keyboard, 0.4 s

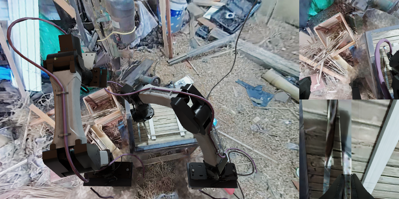R -40 825 393, 1 100 -2, 94 -1 35, 7. L -227 554 434, 1 89 46, 100 0 -2, 90. Camera 869, -1 85 53, 100 1 0

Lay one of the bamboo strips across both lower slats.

R> d30 s7 q16 x7
